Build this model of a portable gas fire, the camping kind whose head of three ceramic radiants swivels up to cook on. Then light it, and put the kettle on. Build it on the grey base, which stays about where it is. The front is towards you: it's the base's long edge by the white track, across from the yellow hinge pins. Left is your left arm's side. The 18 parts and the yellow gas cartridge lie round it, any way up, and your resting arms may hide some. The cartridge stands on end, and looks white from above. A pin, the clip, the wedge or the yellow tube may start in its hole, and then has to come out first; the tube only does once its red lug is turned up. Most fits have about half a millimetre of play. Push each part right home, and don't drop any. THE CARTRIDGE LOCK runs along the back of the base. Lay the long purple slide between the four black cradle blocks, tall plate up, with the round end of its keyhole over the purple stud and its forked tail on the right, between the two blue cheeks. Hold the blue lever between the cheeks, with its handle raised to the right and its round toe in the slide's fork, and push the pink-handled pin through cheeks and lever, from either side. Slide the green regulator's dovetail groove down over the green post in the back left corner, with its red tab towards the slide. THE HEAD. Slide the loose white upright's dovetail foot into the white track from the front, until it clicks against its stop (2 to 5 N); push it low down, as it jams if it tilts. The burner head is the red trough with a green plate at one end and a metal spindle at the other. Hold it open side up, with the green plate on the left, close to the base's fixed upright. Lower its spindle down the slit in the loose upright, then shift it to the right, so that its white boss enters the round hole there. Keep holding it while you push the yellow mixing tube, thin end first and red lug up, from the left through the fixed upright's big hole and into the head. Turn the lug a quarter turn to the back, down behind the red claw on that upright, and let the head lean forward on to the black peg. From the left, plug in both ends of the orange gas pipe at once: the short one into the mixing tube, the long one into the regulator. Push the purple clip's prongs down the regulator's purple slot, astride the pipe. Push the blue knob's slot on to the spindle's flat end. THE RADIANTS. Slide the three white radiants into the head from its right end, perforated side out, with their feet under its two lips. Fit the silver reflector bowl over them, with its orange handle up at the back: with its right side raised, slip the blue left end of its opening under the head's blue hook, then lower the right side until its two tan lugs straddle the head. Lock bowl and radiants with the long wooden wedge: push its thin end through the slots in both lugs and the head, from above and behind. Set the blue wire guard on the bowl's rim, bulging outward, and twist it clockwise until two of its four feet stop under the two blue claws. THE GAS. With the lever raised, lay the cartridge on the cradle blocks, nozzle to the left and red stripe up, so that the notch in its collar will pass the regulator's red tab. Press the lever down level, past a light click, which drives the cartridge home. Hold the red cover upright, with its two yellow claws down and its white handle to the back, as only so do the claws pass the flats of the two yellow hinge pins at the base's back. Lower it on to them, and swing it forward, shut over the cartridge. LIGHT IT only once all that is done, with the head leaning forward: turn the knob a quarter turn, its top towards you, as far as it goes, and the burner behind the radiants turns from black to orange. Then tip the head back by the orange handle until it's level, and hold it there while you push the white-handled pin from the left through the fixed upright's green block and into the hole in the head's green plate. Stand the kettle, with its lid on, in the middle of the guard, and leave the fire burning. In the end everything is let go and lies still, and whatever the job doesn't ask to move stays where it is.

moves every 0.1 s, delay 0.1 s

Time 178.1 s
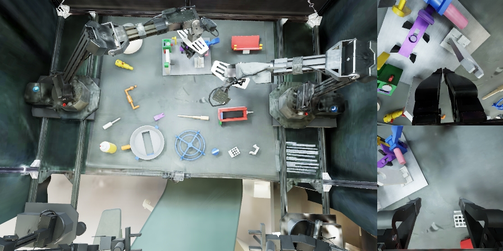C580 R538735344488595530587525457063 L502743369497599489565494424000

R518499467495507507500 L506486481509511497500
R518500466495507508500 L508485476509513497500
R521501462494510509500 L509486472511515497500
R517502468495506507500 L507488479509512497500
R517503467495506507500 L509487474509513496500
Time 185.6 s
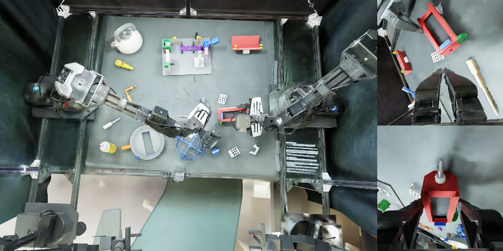C580 R552747307447579530507539408052 L524734307560569541458571443000

L467506522493496506500
L463508526493496506500
L467508523494497505500
L466508522495497504540
L463510522496498505540
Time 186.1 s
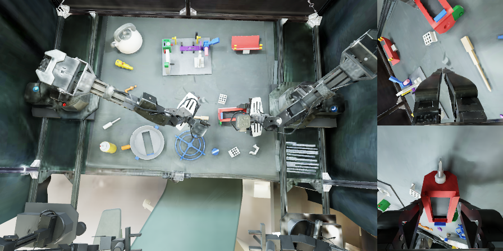C580 R552747307447579530507539408052 L511735315554576536457562434005

L464510522496498505538
L464510523496498504518
L461511524496498504506
L461512523496498505500
L460512523496498505500
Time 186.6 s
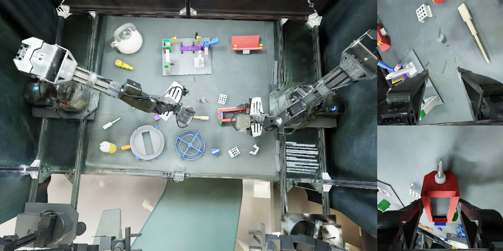C580 R552747307447579530507539408052 L497736323550580532456556429048

L460513523496497505500
L459513524496497505500
L471513517498498504500
L470513517498499504500
L466514517497499505500
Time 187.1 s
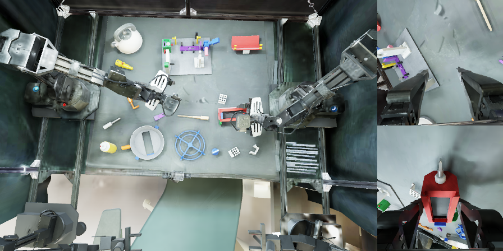C580 R552747307447579530507539408052 L483737332547583529457551425048

L461514521496498505500
L459514522496498505500
L458514522496498505500
L459515521496498506500
L458516521496497506500
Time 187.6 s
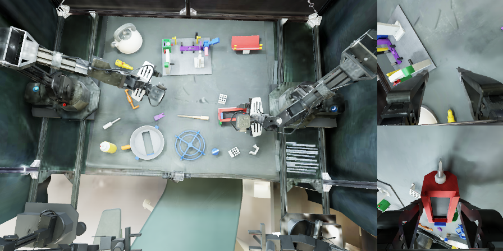C580 R552747307447579530507539408052 L469738340545586526456546423048

L458516521495497506500
L457516520495497506500
L470515513496497505500
L469515513496497505500
L465516514495498506500
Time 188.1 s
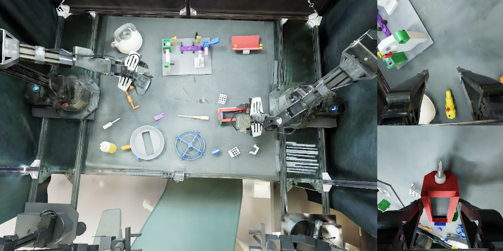C580 R552747307447579530507539408052 L455739349541588523457542420048

L460516518494497506500
L458516519493496506500
L457516517493496506500
L459516515492495506500
L461516514491495506500
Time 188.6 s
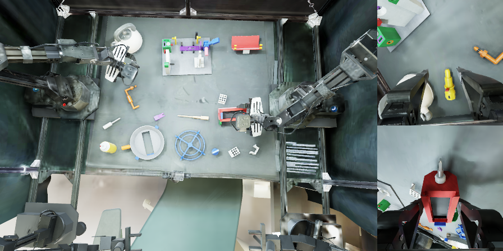C580 R552747307447579530507539408052 L440740358538590520456536418048

L463516512491495507500
L467515510491495506500
L474514506492497505500
L478514503492497505500
L481514501492497505500
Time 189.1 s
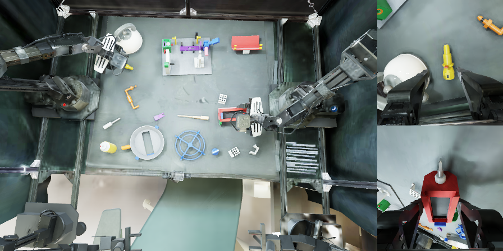C580 R552747307447579530507539408052 L428742365533593516458529414048

L484512501492497505500
L486512501493498505500
L489511501494498504500
L491509502494498503500
L494508501495499503500
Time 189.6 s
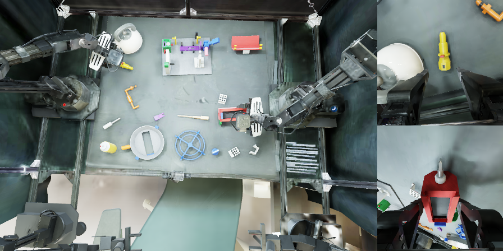C580 R552747307447579530507539408052 L422743367529595512460523412048

L494508501494498503500
L494508501493498503500
L494508501494498503500
L496507500495499502500
L499507498496500502500
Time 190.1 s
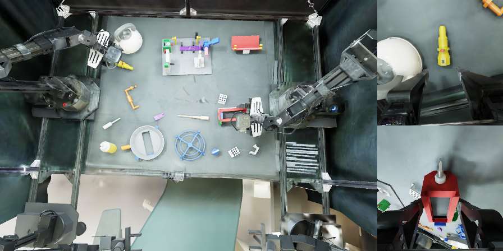C580 R552747307447579530507539408052 L420744368526596509461519410048

L499508498496499502500
L499508498497500502500
L500507498497500501500
L500505499
L500503500
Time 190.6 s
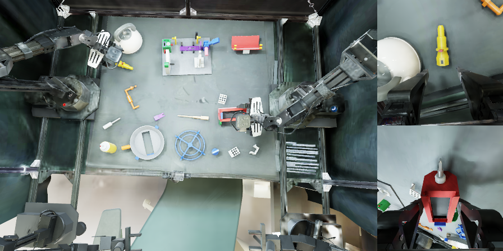C580 R552747307447579530507539408052 L420745368525596507460517410048

hold
hold
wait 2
L500502500
L501505499
L502510499499500499500
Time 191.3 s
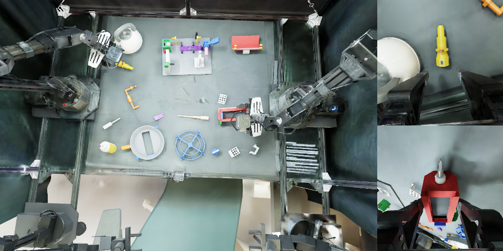C580 R552747307447579530507539408052 L420746368525596506461516410048

L502514498
L501516496498500499500
L500516494
L499515494
L498513494
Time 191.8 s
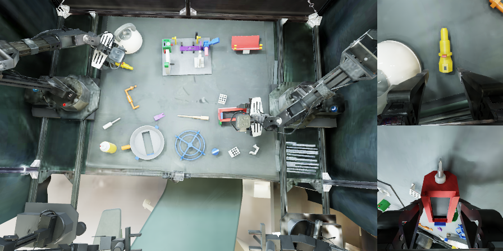C580 R552747307447579530507539408052 L422750369528596506461517410048

L499512494498500500493
L499512494498500500494
L498511494
L497509494
L497507494
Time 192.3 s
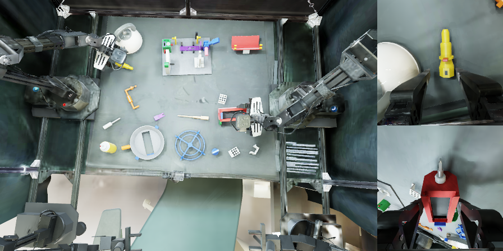C580 R552747307447579530507539408052 L423753369529596506462517409042

L496506493
L497505493
L496505493
L496504493
L498503494
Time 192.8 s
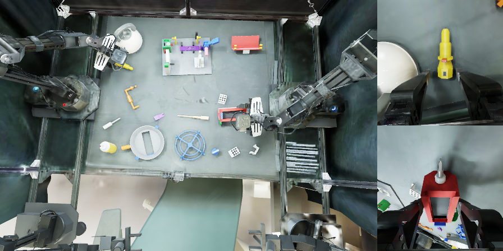C580 R552747307447579530507539408052 L423754369528596506462517409042

L499502497
L499501498
hold
hold
L500500499500500501460
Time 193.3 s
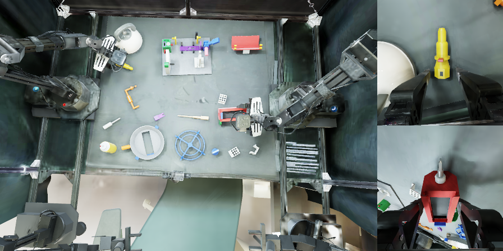C580 R552747307447579530507539408052 L422755368528596505462516409042

L500500500501500500460
L500500500501500500472
L500500500500500500475
L500499500500500500475
L500499500500500500475
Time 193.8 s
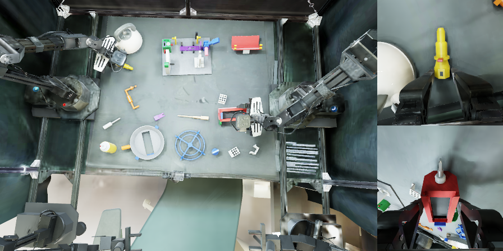C580 R552747307447579530507539408052 L422755368528596505462516409027

hold
hold
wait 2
R499496502499500500490 L501495501499500499490
R497493504498501500490 L501492502498501497490
R491485510495501500490 L506481506496501493490
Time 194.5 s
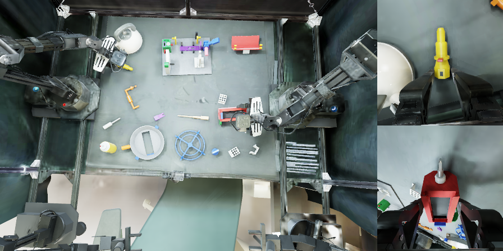C580 R552747307448580530507539408052 L422755367527596503460515409027

R485477515493501501490 L511472511494500491490
R477470522491502502490 L521464517493501488490
R471465526490502503490 L529460520492502487490
R469467527491502504490 L533464522492501488490
R468469526491503505490 L534469522493501489490
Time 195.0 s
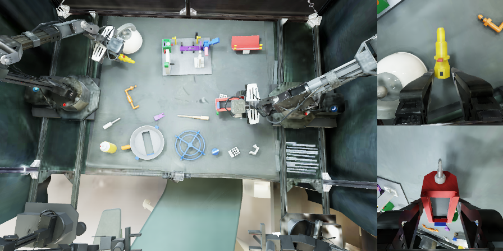C580 R548740316451583525509534406052 L427744370539592493459511409027

R471473521493502504490 L531475520495501491490
R470473521493502505490 L531478519495501492490
R469473523494501504490 L532480520496501492490
R468475526494502504490 L534480519496501492490
R467475527494502504490 L536481519496501492490
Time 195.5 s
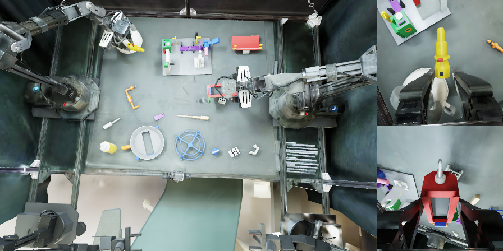C580 R539732328451585519508526404052 L440735377549586484459506409026

R467475528494502504490 L537482517495502492490
R467475529495502504490 L538482517495502491490
R466476530495502504490 L540483517495501491490
R465476530495501504490 L541483517496501491490
R466477529496501504490 L541484515496502491490
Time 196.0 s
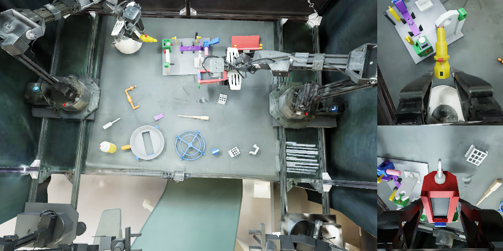C580 R528725342452587512506518402052 L456729384557578475457502410026

R466478530496502504490 L542487513495502490490
R465478530496501504490 L543489511494502489490
R468479528496501504490 L540489510494502489490
R467481528496501505490 L537491507495502489490
R465483528496501505490 L534494505495502489490
